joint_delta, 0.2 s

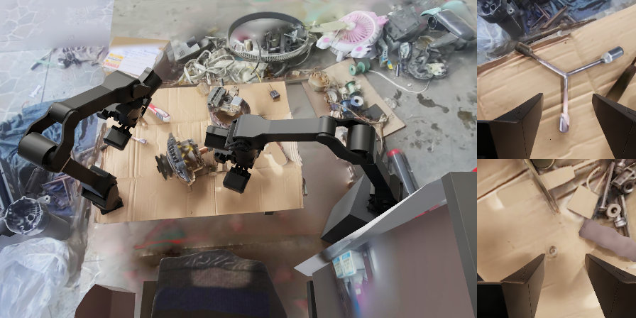R joints 13 123 97 -64 0 9, 93 0 38, 1 1 -100, 93 -37 0, 41. L joints 37 84 52 -64 -21 -99, 214 361 67, 8 37 -93, 94 -33 -5, 50. Camera -282 12 990, 39 1 -92, 1 -100 -1

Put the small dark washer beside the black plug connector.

R524504494505500502501 L500500500500500500501
